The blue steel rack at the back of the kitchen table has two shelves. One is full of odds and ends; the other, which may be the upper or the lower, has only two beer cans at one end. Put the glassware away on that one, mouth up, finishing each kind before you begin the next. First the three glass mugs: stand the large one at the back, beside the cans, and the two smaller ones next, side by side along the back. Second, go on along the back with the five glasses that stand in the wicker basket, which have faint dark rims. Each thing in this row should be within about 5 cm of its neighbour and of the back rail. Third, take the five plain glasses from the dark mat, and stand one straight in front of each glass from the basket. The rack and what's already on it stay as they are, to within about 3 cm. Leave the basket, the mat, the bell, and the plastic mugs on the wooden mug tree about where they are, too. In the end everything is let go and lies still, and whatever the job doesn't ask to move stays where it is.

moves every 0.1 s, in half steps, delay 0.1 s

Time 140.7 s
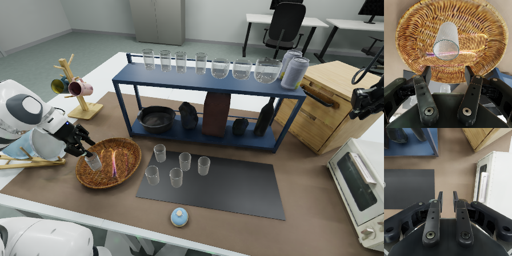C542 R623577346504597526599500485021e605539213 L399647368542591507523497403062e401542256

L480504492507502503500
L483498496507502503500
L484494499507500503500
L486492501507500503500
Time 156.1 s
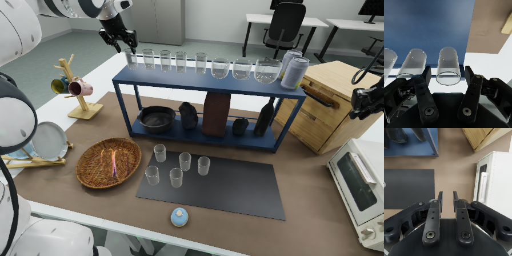C542 R623577346504597526599500485021e605539213 L435569439506591542599500486062e416541296

L523542395486490501500
L525548397486490503500
L525552398488490503500
L524554403488488503500
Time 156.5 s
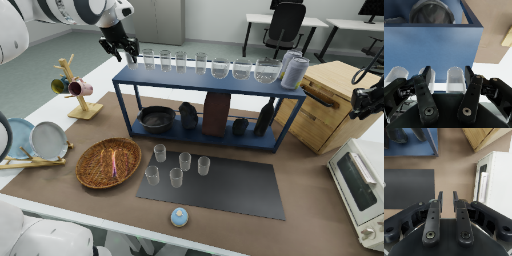C542 R623577346504597526599500485021e605539213 L439576426505593537599499488062e415539285

L525556409491488504500
L525558415493490504500
L527562425495490503500
L529566433497490503500
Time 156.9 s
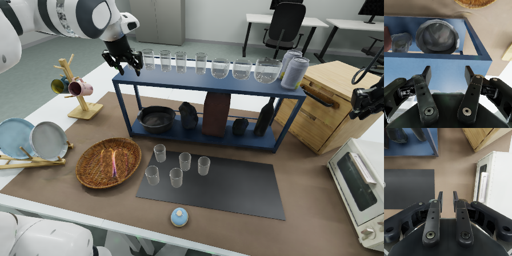C542 R623577346504597526599500485021e605539213 L443584414504595532600499491062e415539276

L529570443500492502500
L530572449500492502500
L529574455502494502500
L530576457502494502500
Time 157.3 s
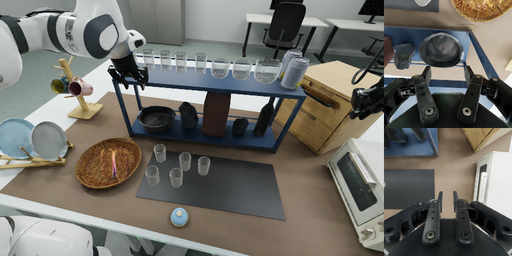C542 R623577346504597526599500485021e605539213 L448596406503595530600499492062e414539270

L528576459
L529574461500496502500
L529574461
L529572463500498502500
